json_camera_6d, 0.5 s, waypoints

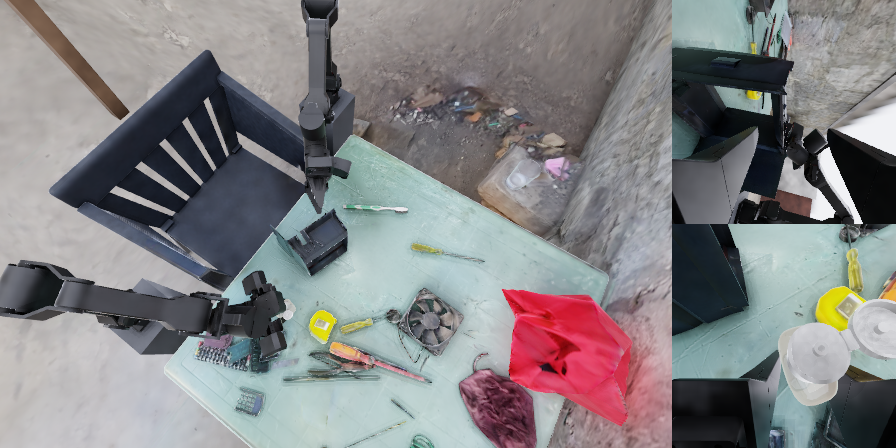R -124 208 790, 60 6 80, 37 86 -35, 28. L -40 -44 766, 8 98 -20, 11 -21 -97, 61. Camera 862, 0 -37 -93
{"right": {"position": [-0.124, 0.208, 0.790], "rotation": [0.709, -0.501, -0.496, 0.368, 0.863, -0.345], "gripper": 0.028}, "left": {"position": [-0.040, -0.044, 0.766], "rotation": [0.991, -0.056, 0.123, 0.109, -0.208, -0.972], "gripper": 0.061}}

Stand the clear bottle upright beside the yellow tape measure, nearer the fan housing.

{"right": {"position": [-0.123, 0.209, 0.793], "rotation": [0.709, -0.502, -0.496, 0.370, 0.863, -0.345], "gripper": 0.057}, "left": {"position": [-0.040, -0.043, 0.766], "rotation": [0.991, -0.055, 0.123, 0.109, -0.208, -0.972], "gripper": 0.060}}
